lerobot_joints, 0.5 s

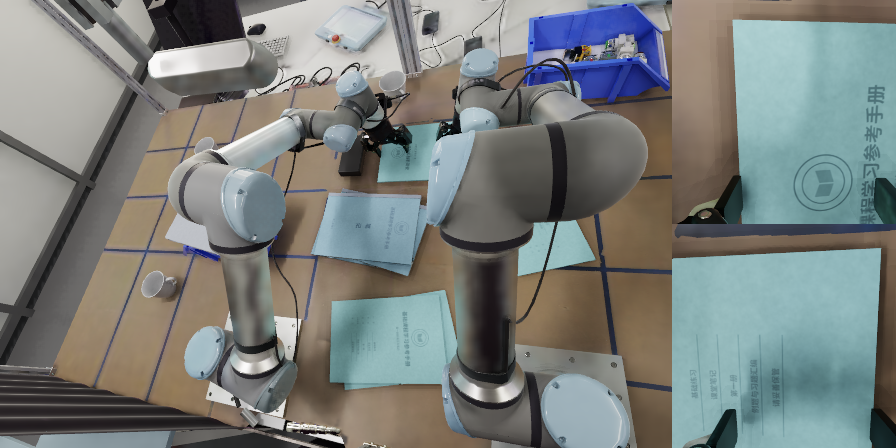R joints 92 -53 90 -128 -81 2, 666 -178 18, 0 15 -99, 0 -99 -15, 88. L joints -104 -133 -80 -54 82 -14, 668 26 20, 1 -16 -99, 0 -99 16, 88. Camera 4 -215 927, 39 37 -84, 15 -93 -34
{"right_j1.pos": 92.1, "right_j2.pos": -53.2, "right_j3.pos": 89.7, "right_j4.pos": -127.6, "right_j5.pos": -81.5, "right_j6.pos": 2.4, "right_grip.pos": 100, "left_j1.pos": -104.1, "left_j2.pos": -132.7, "left_j3.pos": -80.2, "left_j4.pos": -54.3, "left_j5.pos": 81.5, "left_j6.pos": -14.3, "left_grip.pos": 100}

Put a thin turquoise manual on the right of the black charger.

{"right_j1.pos": 92.2, "right_j2.pos": -52.7, "right_j3.pos": 90.1, "right_j4.pos": -128.3, "right_j5.pos": -81.1, "right_j6.pos": 2.5, "right_grip.pos": 100, "left_j1.pos": -104.2, "left_j2.pos": -133.2, "left_j3.pos": -80.4, "left_j4.pos": -53.5, "left_j5.pos": 81.1, "left_j6.pos": -14.3, "left_grip.pos": 100}
